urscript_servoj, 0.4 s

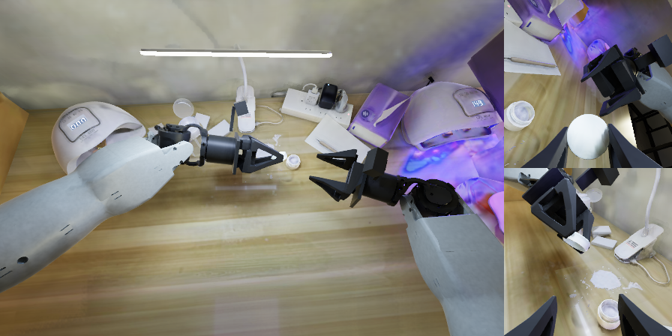R joints 9 -30 1 89 -21 8 64, 497 -234 98, 40 90 -15, 92 -40 4, 50. L joints 34 25 -63 -76 70 29 41, 520 -143 111, -7 -98 -17, -65 -9 76, 32. Camera 309 -84 559, 38 -1 -92, -3 -100 1
servoj([0.1548, -0.5258, 0.0181, 1.5601, -0.3597, 0.1464, 1.1184]) # right
rq_move(112) # right
servoj([0.5887, 0.4328, -1.1053, -1.3254, 1.2266, 0.5032, 0.7131]) # left
rq_move(164) # left

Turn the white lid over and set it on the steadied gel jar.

servoj([0.0412, -0.5938, 0.0912, 1.4746, -0.2866, 0.1001, 1.1950]) # right
rq_move(99) # right
servoj([0.6856, 0.4375, -1.1949, -1.2994, 1.0117, 0.3924, 0.7530]) # left
rq_move(186) # left
